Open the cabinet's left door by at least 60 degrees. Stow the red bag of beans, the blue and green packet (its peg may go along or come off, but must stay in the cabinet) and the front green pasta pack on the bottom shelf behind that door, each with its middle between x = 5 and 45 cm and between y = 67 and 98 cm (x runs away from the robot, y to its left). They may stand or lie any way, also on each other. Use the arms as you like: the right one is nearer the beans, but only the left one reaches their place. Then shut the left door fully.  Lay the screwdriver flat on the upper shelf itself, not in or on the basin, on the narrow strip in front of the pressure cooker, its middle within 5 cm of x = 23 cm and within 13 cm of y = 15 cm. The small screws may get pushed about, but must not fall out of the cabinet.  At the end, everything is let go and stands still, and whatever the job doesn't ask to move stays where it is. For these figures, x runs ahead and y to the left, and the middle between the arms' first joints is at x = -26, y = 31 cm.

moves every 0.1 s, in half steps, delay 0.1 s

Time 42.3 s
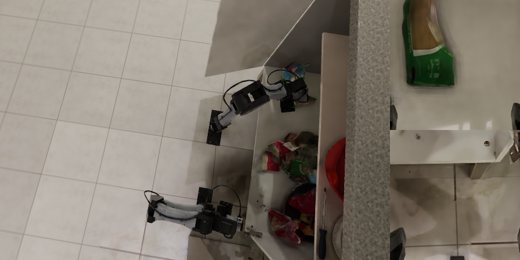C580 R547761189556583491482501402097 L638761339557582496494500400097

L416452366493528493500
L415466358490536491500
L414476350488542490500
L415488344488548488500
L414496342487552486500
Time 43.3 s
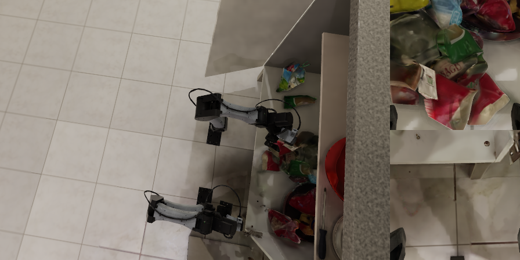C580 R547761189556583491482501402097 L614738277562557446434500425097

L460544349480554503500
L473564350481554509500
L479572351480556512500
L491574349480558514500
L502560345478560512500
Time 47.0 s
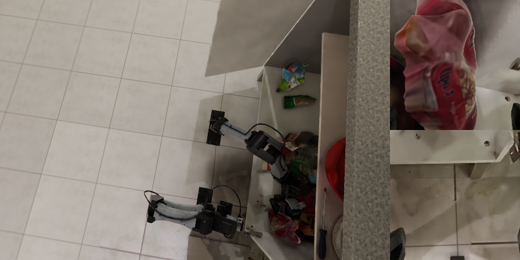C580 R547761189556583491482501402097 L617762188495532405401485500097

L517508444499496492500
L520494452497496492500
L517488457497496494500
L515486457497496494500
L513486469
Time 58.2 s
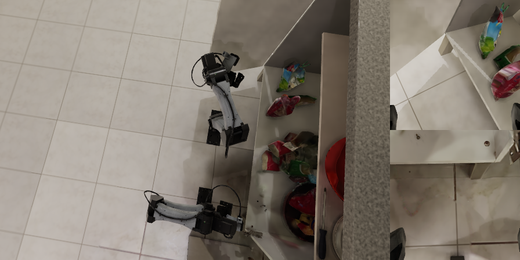C580 R547761189556583491482501402097 L549718367565561546574464443097

L398552558482482499500
L399552562484488499500
L398550566484496499500
L398554566481502497500
L399556564479508497500
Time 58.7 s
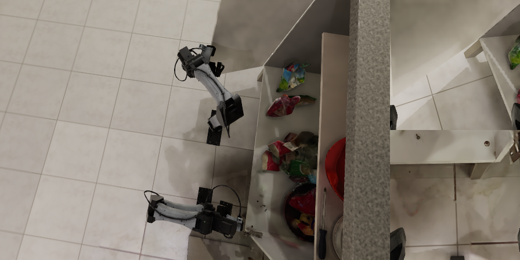C580 R547761189556583491482501402097 L525726382559563550580458457097

L403556561477512498500
L413564563477516498500
L424574566476518500500
L459592568470520501500
L487602569466522502500
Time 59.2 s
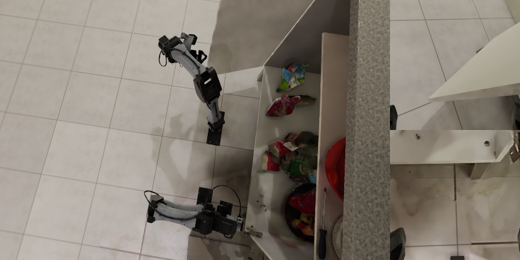C580 R547761189556583491482501402097 L506734400564564542577453456097

L537596551459522499500
L577590538453522496500
L582570515453516496500
L565558503457510497500
L537548490464504500500
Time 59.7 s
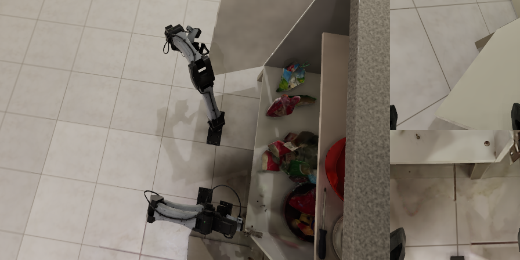C580 R547761189556583491482501402097 L513745413569568525570447452097

L517542483470500501500
L509540480472500501500
L507540479474500500500
L507538481476502500500
L509538480476502500500
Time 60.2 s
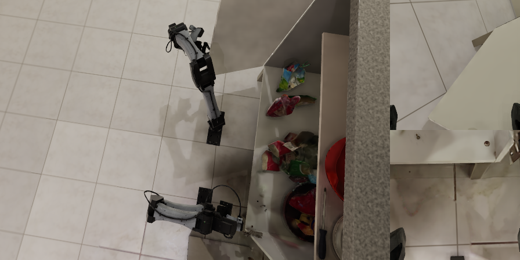C580 R547761189556583491482501402097 L515746414569569522570444455097

L508534485480502501500
L506522489486502500500
L507510493492502499500
L504504497
L500500500
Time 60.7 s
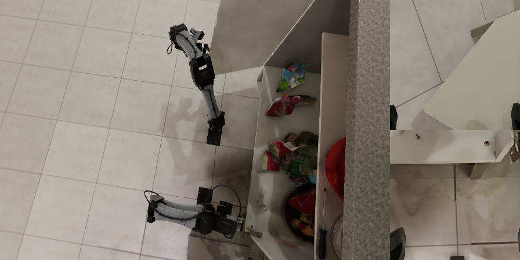C580 R547761189556583491482501402097 L516750411569571515570440460097

hold
hold
hold
L508498485498502502500
L514498465495502505500
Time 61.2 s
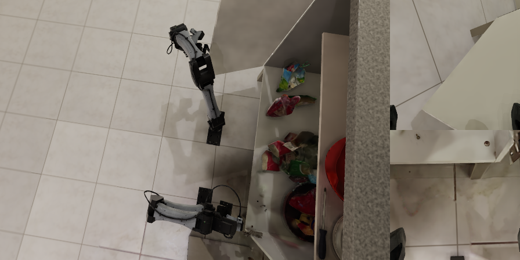C580 R547761189556583491482501402097 L516751411569571514570440461097

L523496443489504508500
L525482433492504514500
L530472428494506515500
L534470423494506515500
L540474410492508515500
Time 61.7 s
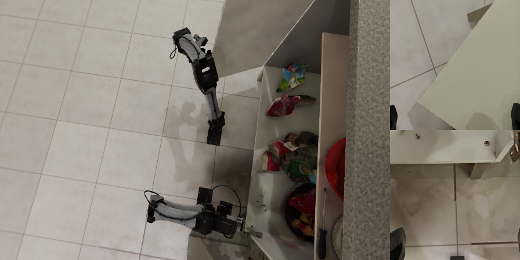C580 R547761189556583491482501402097 L521752401567574506571439464097

L543478397491508516500
L551478392491510516500
L555478393491512516500
L561484396493514517500
L566488398492514515500
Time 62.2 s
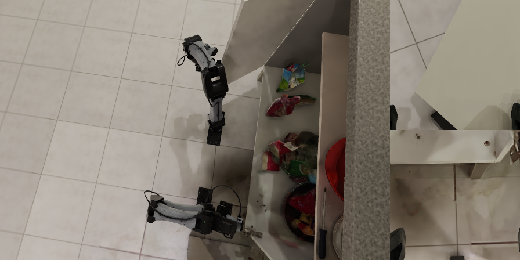C580 R547761189556583491482501402097 L531748381561579495573442463097

L572490400492514514500
L575490406494514511500
L582494411493514509500
L585496417493514507500
L591500424494512503500
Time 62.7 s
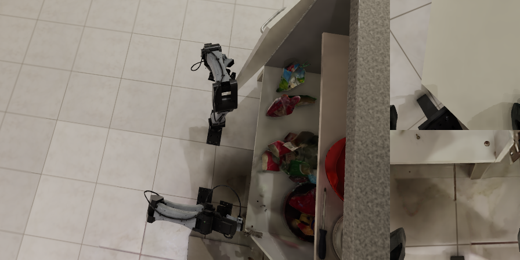C580 R547761189556583491482501402097 L548746363553583482571446455097

L593502427494510499500
L598500433493510495500
L603498436493508493500
L608498441492506489500
L610498443490504490500
